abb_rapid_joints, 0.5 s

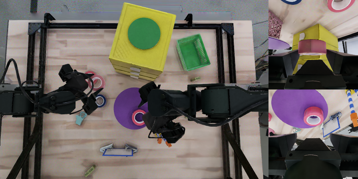R joints 1 93 78 -43 -16 -24, -50 -48 195, -29 52 -80, -87 -49 -1, 78. L joints 0 69 36 -14 -27 -24, 72 142 140, 44 -64 -63, 82 58 -1, 61. Camera 1 3 699, 8 -2 -100, 0 -100 2
T_ROB_R: MoveAbsJ [0.6,93.4,78.4,-42.7,-16.1,-24.3], vmax, fine, tool0;
T_ROB_R: g_MoveTo 78.3;
T_ROB_L: MoveAbsJ [-0.4,68.5,36.3,-13.5,-26.5,-24.1], vmax, fine, tool0;
T_ROB_L: g_MoveTo 60.7;

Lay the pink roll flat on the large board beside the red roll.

T_ROB_R: g_MoveTo 79.0;
T_ROB_L: MoveAbsJ [-7.1,88.7,49.5,0.3,-9.1,-6.6], vmax, fine, tool0;
T_ROB_L: g_MoveTo 48.4;
